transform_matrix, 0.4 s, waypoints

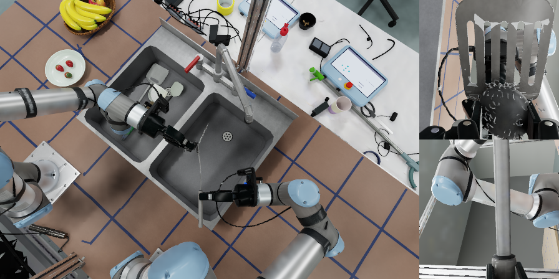R 427 -249 293, -63 76 19, -14 13 -98, 20. L 524 -115 297, 17 -97 -15, 14 -12 98, 39. Camera 492 -229 976, 13 12 -98, 64 -77 -1
right matrix: 0.766 -0.139 -0.628 0.427 0.643 0.130 0.755 -0.249 -0.024 -0.982 0.189 0.293; gripper: 0.020
left matrix: 0.975 0.141 0.171 0.524 0.189 -0.123 -0.974 -0.115 -0.117 0.982 -0.146 0.297; gripper: 0.039

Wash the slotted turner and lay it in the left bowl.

right gripper: 0.000
left matrix: 0.973 0.145 0.179 0.558 0.197 -0.123 -0.973 -0.105 -0.119 0.982 -0.148 0.293; gripper: 0.000
